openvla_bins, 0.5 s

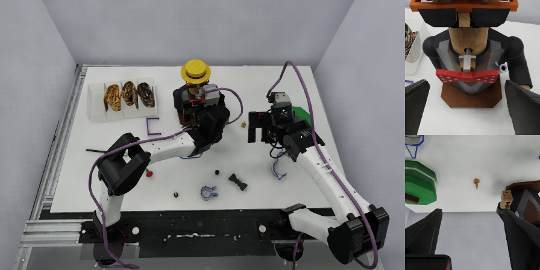R 215 -9 915, -11 -26 96, -99 5 -10, 91. L -11 -117 969, -24 -78 59, 97 -19 14, 92. Camera 962, 3 -50 -87

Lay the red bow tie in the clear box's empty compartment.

128 128 128 128 128 128 254 127 126 130 128 128 128 255
